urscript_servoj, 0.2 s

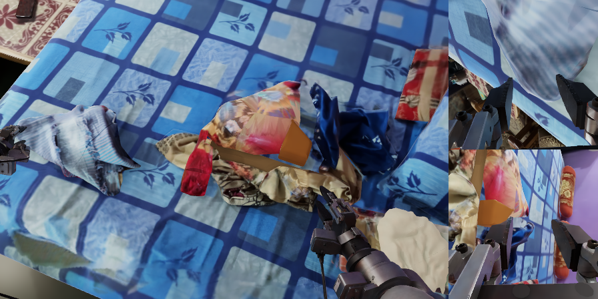R joints -33 44 5 138 -32 -32 -63, 465 -42 319, 73 49 -47, 48 11 87, 41. L joints 33 -4 30 -51 7 -22 10, 453 844 92, 68 28 -68, -71 2 -70, 42. Camera 147 72 1076, 42 15 -89, 33 -94 0
servoj([-0.5800, 0.7734, 0.0801, 2.4024, -0.5565, -0.5518, -1.1073]) # right
rq_move(151) # right
servoj([0.5675, -0.0740, 0.5279, -0.8891, 0.1215, -0.3824, 0.1819]) # left
rq_move(149) # left

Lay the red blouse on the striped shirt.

rq_move(148) # right
servoj([0.5680, -0.0675, 0.5281, -0.8947, 0.1195, -0.3816, 0.1823]) # left
rq_move(148) # left
